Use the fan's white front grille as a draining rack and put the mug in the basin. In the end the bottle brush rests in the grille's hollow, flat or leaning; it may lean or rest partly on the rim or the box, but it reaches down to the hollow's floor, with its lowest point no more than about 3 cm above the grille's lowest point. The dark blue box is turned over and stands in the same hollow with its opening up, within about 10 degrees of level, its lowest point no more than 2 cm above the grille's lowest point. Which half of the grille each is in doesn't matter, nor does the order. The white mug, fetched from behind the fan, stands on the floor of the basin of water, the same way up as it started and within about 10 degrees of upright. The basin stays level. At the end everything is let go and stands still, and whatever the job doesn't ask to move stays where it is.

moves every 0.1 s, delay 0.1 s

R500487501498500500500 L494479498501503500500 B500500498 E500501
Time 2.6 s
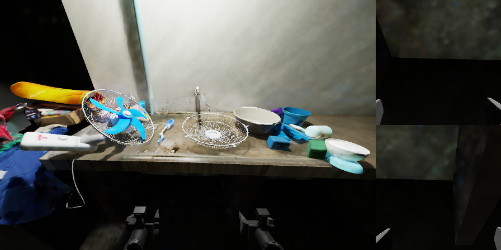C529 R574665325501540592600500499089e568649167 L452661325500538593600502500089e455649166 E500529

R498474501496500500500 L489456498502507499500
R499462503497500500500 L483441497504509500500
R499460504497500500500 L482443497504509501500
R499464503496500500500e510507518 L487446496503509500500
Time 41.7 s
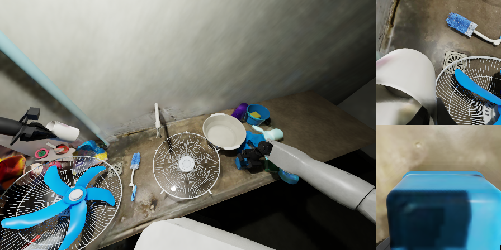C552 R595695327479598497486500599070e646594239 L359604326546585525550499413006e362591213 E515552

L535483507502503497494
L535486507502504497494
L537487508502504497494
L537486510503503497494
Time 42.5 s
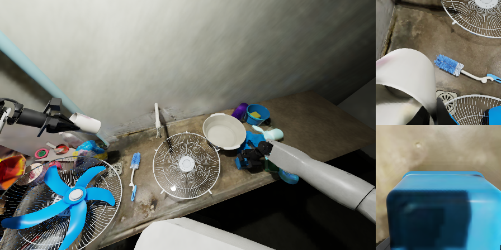C552 R595695327479598497486500599070e646594239 L387598331555580524543498410006e362592217 E515552

L538492509502504497494
L538491510502503497494
L523488508503502498494
L524489508503502498494
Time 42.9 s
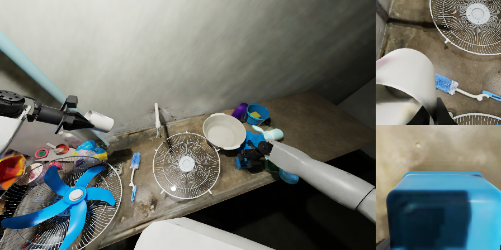C552 R595695327479598497486500599070e646594239 L399598334558578523540497408006e362593220 E515552

L530490509502502497494
L539490510502504497494e497495515
L526489506502504498494e496493510
L523489508503502498494
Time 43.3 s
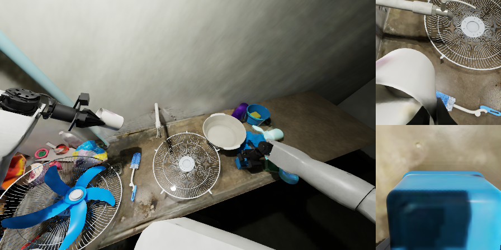C552 R595695327479598497486500599070e646594239 L410597336562576521536497407006e362593223 E515552

L529492509502502497494
L537492509502503496494
L540490509503504497494
L537489512504503497494
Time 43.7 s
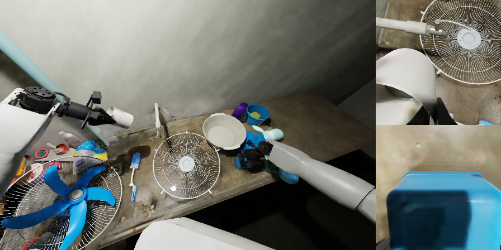C552 R595695327479598497486500599070e646594239 L424597339565573521534497406006e362593229 E515552

L537491510503504497494
L537492509503504496494e497491519
L537492510503503496494e496490519
L536494509503504497494
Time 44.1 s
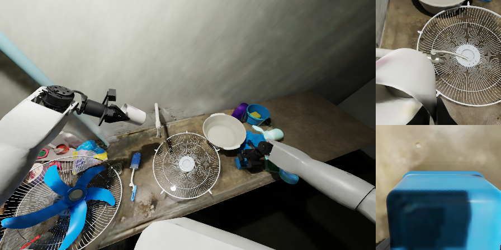C552 R595695327479598497486500599070e646594239 L437597342569569520531497405006e362593235 E515552

L537495509503504497494
L537494510503503497494
L536493510504503497494
L535493510503504499494e495480526
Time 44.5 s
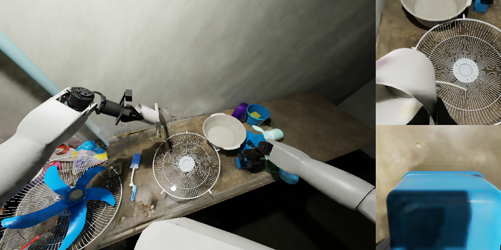C552 R595695327479598497486500599070e646594239 L453601345573566518526497404006e361589245 E515552

L536494510503504501494e493470531
L535496510502504503494
L535496510502504504494
L535494511503504503494
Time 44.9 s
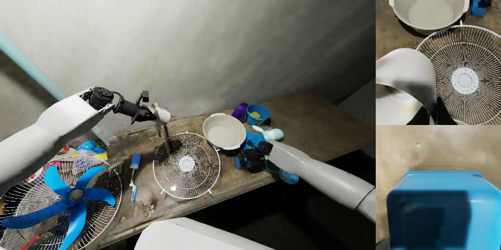C552 R595695327479598497486500599070e646594239 L465604347571569514523497403006e360583254 E515552

L536495513503503504494e500462542
L540497514503503504494e510482545
L546501515503504505494e520503548
L552504517502504505494e530519552
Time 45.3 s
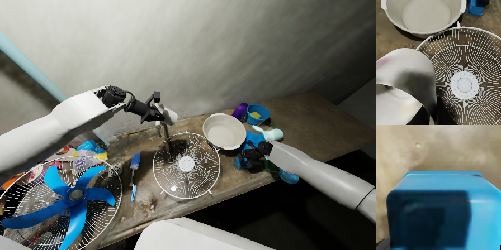C552 R595695327479598497486500599070e646594239 L472605348570571512520498402006e361579262 E515552

L561509519502505506494e539529558
L569512521503505507494e547536564
L577515521502506508494e555540569
L571511519503506507494e549532564
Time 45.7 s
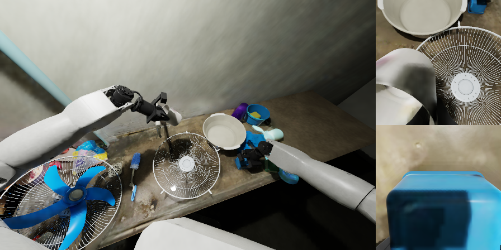C552 R595695327479598497486500599070e646594239 L478609350567573511519497402006e365583269 E515552

L578513520503507508494e555532568
L571509518503507507494e549524562
L576511518503508507494e554524565
L581513519503508508494e559524567
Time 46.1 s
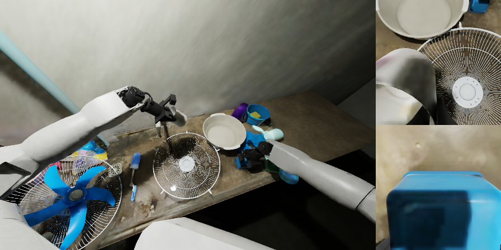C552 R595695327479598497486500599070e646594239 L486613352565575510517497402006e371588275 E515552

L571509516503507507494e551517560
L561505514503506506494e543510552
L563506514503507506494e546509552
L564508515503507506494e549509551
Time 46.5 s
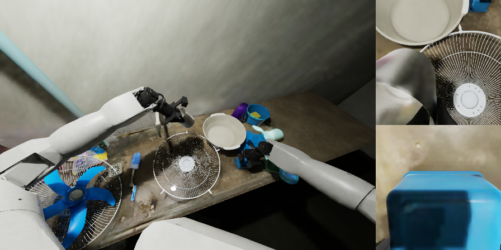C552 R595695327479598497486500599070e646594239 L499619355561579506513498401006e381593286 E515552

L565510517503506506494e552510550
L553504513503505504494e541505540
L551503512503505503494e541504537
L547502513502504503494e539503533
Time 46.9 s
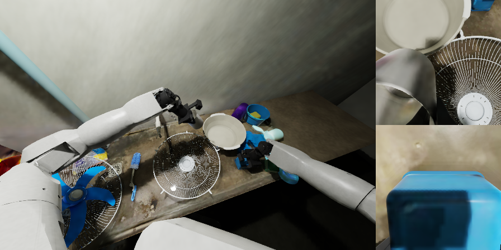C552 R595695327479598497486500599070e646594239 L513625357557582503508499400006e391595296 E515552

L542502514502504502494
L525496510502502500494
L524498508502502500494
L529504508501502502494
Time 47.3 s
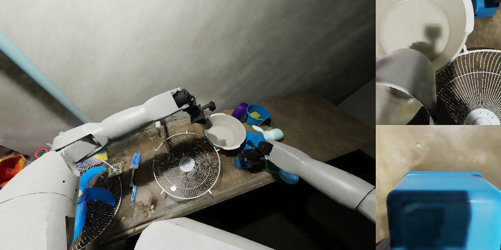C552 R595695327479598497486500599070e646594239 L525630360553585502505500400006e405598305 E515552

L536508511501503503494
L529499505501503500494e522493517
L528496505501503500494e521491517
L528499510501502502494
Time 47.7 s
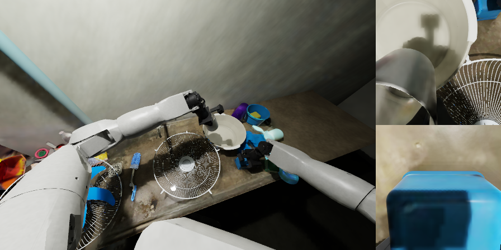C552 R595695327479598497486500599070e646594239 L535635361550587499501498400006e414598311 E515552

L533504517503501503494
L529499506
L529501502500504500494
L530506507500504502494e529491515
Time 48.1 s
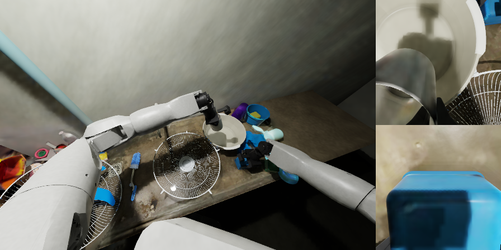C552 R595695327479598497486500599070e646594239 L545640363546589497498498400006e424597315 E515552

L529509513502502503494e531490516
L532507511503504503494
L534508508502507504494
L524505507501505504494
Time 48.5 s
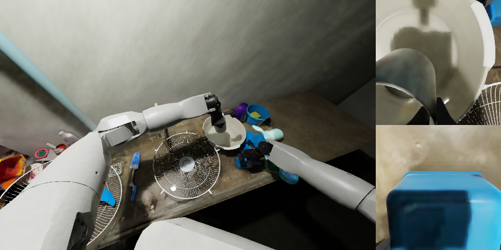C552 R595695327479598497486500599070e646594239 L554648366539592496492499400006e435595320 E515552

L519508507503507506494
L517513506504511510494
L511521512506512513494
L513519507505513512494
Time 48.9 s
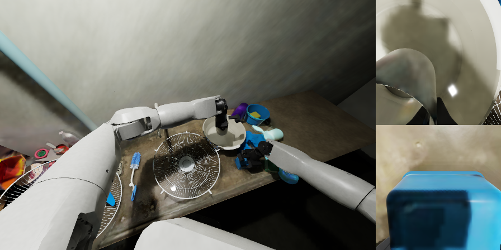C552 R595695327479598497486500599070e646594239 L556658367525597495481500402006e445591324 E515552

L512517504504514511494
L509516507504513512494
L508507507503508507494
L508503506502503502494
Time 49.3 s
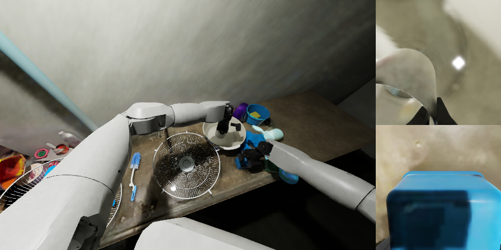C552 R595695327479598497486500599070e646594239 L558668367508600495464498407006e456588326 E515552

L507504504
L502509505
L500508503e503510495
L501506501e503510494
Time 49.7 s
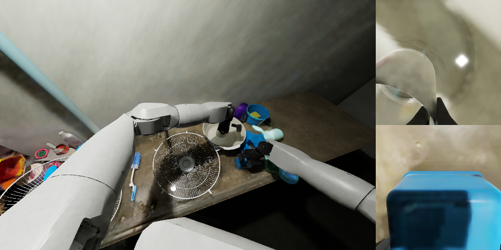C552 R595695327479598497486500599070e646594239 L558671370509600497464500407006e460589325 E515552

L504504499
L504505497
L504503500
L504502502
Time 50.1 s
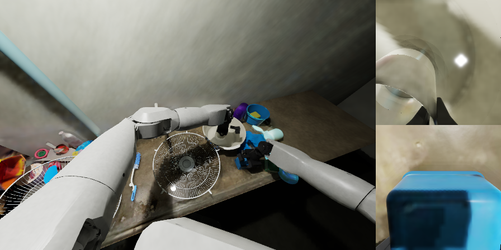C552 R595695327479598497486500599070e646594239 L559674368509600495464499407006e460592324 E515552

L503503502
L503501501
L503498501
L504496502
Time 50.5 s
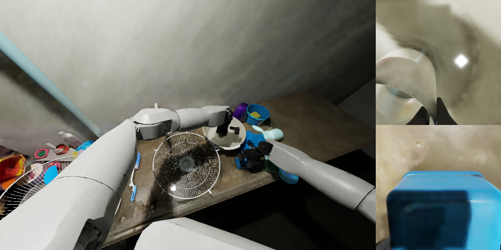C552 R595695327479598497486500599070e646594239 L558676368509600495464499407006e461593323 E515552

L504495502
L504495502
L503495502
L503495502
L503495502
L503495502
L503495502
L503495502
L503496501
L502496501
L501497501
L500497501
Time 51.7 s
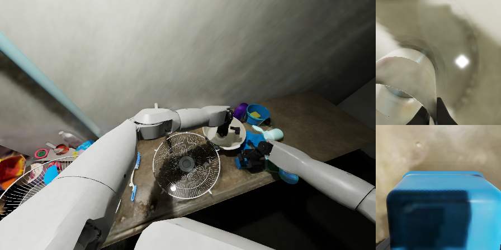C552 R595695327479598497486500599070e646594239 L559676368509599496464499407006e461593323 E515552

L500497501
L500498501
L500498501
L500498501
L500498501
L500498501
L499498501
L499498501
L500498501
hold
L500501500
L500502500
L499504500
L499506499
L499507498
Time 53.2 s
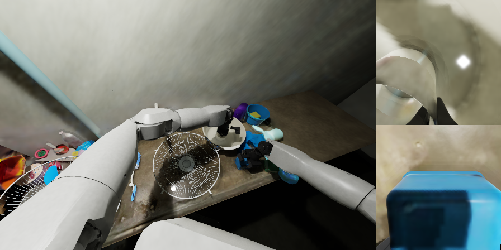C552 R595695327479598497486500599070e646594239 L560676369510599496464500407006e462593323 E515552

L499507497
L499507497
L499508497
L499509497
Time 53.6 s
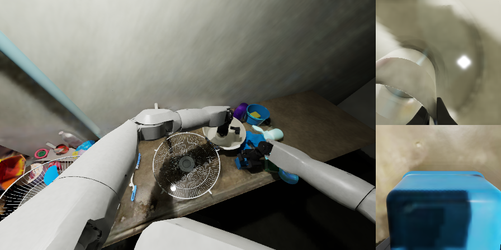C552 R595695327479598497486500599070e646594239 L560677370510599497464501407006e462594323 E515552

L498509498
L498510497e502508494
L497511497e501509494
L496513495
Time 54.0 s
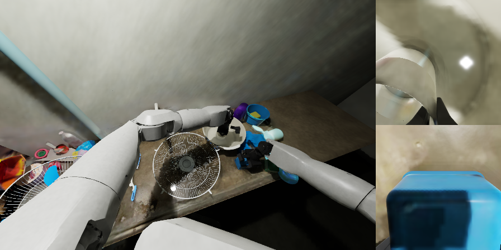C552 R595695327479598497486500599070e646594239 L561677371511599498464502407006e463594322 E515552

L496514494
L500500500500500500494
L500500500
L499502499
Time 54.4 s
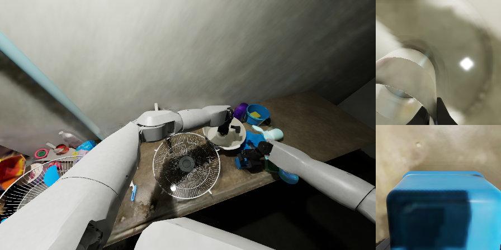C552 R595695327479598497486500599070e646594239 L562677372511599498464502407006e464595322 E515552

L497505497
L498505496499500501538
L497505496499500501538
L497505496499500501530
L497505496499500501510
L496505496
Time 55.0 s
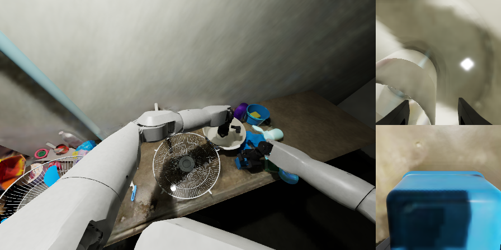C552 R595695327479598497486500599070e646594239 L562677372511599498464502407043e464595322 E515552

L496506496
L496506496
L496505496
L496505496
L496505496
L496506496
L496505496
L497504497
L497503498
L497503498
L497503497
L497503497
L498502498
L498502498
L498502498
L498501498
L498501499
L498502498
L498502498
L498502498
L498501498
L498501498
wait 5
R500483500 L499487500
R500468500 L499475500
R501457502 L500468500
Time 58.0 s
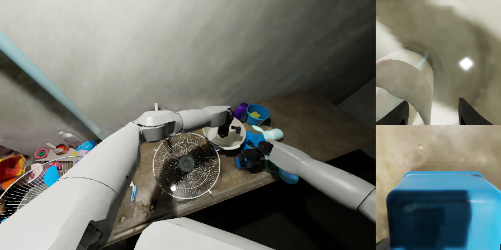C552 R594689326479598496485501599070e647592238 L562675369510599496463500407043e463593323 E515552

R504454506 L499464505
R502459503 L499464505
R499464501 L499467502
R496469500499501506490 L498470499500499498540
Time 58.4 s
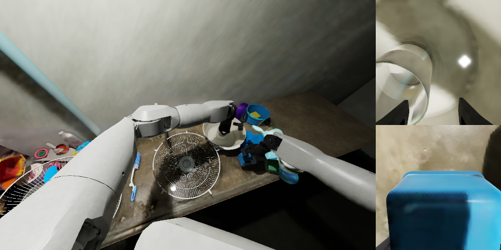C552 R594676327479598497486500599054e651587236 L561664370510599497463501407043e459589325 E515552

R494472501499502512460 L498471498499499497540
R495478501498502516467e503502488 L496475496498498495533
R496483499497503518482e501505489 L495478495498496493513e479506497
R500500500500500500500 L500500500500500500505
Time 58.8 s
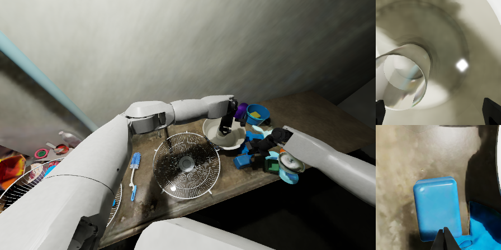C552 R592664329460591498489498599000e652586234 L561652369518598497466503406089e455588326 E515552

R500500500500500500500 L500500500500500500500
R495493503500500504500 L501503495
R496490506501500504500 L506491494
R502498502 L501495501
